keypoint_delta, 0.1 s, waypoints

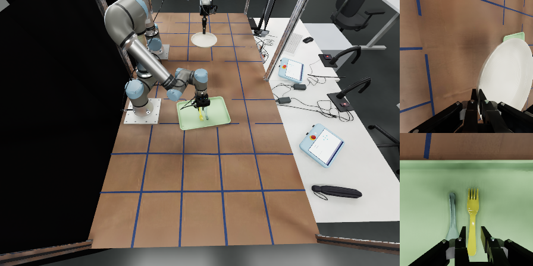R 16 926 739, 0 100 0, -98 0 -19, 27. L 43 703 1339, 0 83 -55, -2 -55 -83, 5. Camera 988, 1 87 50, 100 -1 0

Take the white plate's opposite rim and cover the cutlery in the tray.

R501500500503500500494500499 L519421432502500500502496492
